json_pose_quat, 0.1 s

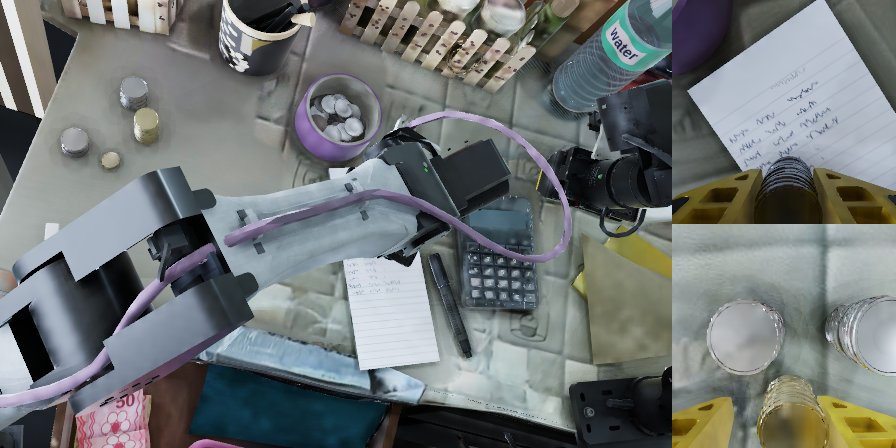R 280 -346 26, 33 -12 -94, -30 -95 2, 42. L 236 -61 37, 31 -17 -94, -49 -87 -1, 26. Camera 4 192 722, 30 -29 -91, -9 -96 27
{"right": {"position": [0.280, -0.346, 0.026], "rotation": [0.034, 0.973, -0.149, 0.172], "gripper": 0.042}, "left": {"position": [0.236, -0.061, 0.037], "rotation": [0.041, 0.952, -0.248, 0.175], "gripper": 0.026}}

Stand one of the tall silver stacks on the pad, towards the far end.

{"right": {"position": [0.285, -0.347, 0.027], "rotation": [0.028, 0.972, -0.146, 0.179], "gripper": 0.000}, "left": {"position": [0.237, -0.060, 0.033], "rotation": [0.036, 0.953, -0.244, 0.174], "gripper": 0.038}}
